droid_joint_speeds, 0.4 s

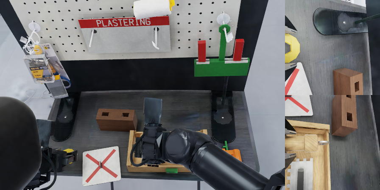R joints -29 -33 58 -92 -95 30 -47, 447 -80 86, 44 23 -87, 6 -97 -22, 34. L joints -28 48 -71 -97 79 15 43, 447 188 52, 64 -6 -77, -11 -99 -1, 54. Camera 9 -202 883, 63 14 -76, 8 -99 -12

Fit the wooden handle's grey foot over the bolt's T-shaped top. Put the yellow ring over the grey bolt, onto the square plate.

[0.14, -0.11, 0.10, -0.26, 0.42, -0.24, 0.09, 0.82, -0.04, -0.17, -0.09, -0.02, -0.09, 0.10, 0.02, 0.63]
